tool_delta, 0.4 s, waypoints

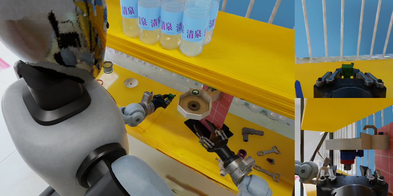R 218 734 573, -48 -11 87, 87 0 49, 59. L 130 891 887, 64 32 70, 74 -1 -67, 26. Camera 924, 0 71 70, 100 0 0

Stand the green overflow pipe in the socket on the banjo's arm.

R500500500500500500501 L515498494500500500490
